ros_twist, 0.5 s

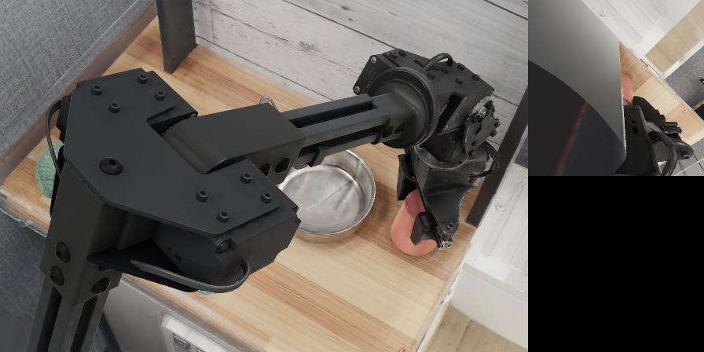R 357 -93 51, 2 -1 -100, -71 -71 -1, 36. Camera 17 -162 623, 44 29 -85, 55 -83 0

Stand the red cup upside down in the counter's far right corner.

twist: {linear: {x: -0.001, y: 0.000, z: -0.002}, angular: {x: 0.00, y: 0.00, z: 0.00}}
gripper: {position: 0.025}
